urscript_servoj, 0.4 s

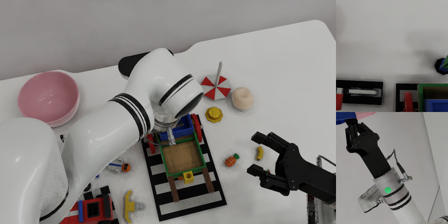R joints 3 92 -154 -53 20 -88 -149, 264 -123 282, 54 79 30, -84 48 25, 59. L joints -83 -115 140 41 -61 -66 -63, 428 6 106, 27 1 -96, 1 -100 -1, 3. Camera 111 68 804, 45 -11 -89, -25 -97 0
servoj([0.0442, 1.5977, -2.6809, -0.9254, 0.3459, -1.5286, -2.6012]) # right
rq_move(2) # right
servoj([-1.4572, -2.0066, 2.4349, 0.7069, -1.0651, -1.1530, -1.0999]) # left
rq_move(244) # left

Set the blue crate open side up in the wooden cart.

rq_move(0) # right
servoj([-1.4692, -2.0190, 2.5076, 0.6654, -1.1270, -1.1000, -1.0995]) # left
rq_move(255) # left
